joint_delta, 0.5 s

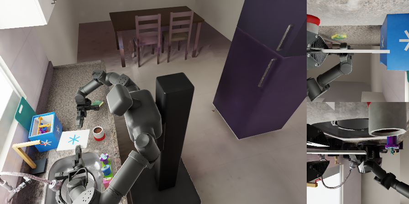R joints -63 -65 92 -62 75 -56 -80, 394 -270 130, 17 99 0, 0 0 100, 30. L joints 102 143 65 -89 146 25 -37, 393 -85 121, 3 -100 -2, 0 -2 100, 6. Camera 96 690 1164, -19 -70 -69, -96 26 0

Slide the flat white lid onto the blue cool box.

R500500500500500500500499 L500501504498501502493494
